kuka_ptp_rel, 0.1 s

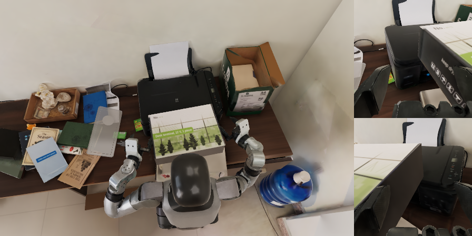R joints -27 -34 -48 -40 44 87 37, 299 -185 259, 83 53 -17, 52 -85 -10, 76. L joints 5 53 56 -55 -109 60 29, 246 188 252, 94 -26 -20, -25 -97 5, 77. Camera -155 43 1066, 52 -1 -86, -4 -100 -1

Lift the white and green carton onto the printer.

R: PTP_REL {A1 0.02, A2 0.17, A3 -0.13, A4 -0.22, A5 0.02, A6 0.13, A7 -0.13}
R: GRIP(81.4)
L: PTP_REL {A1 0.01, A2 -0.01, A3 -0.07, A4 -0.25, A5 0.01, A6 -0.06, A7 0.27}
L: GRIP(81.4)
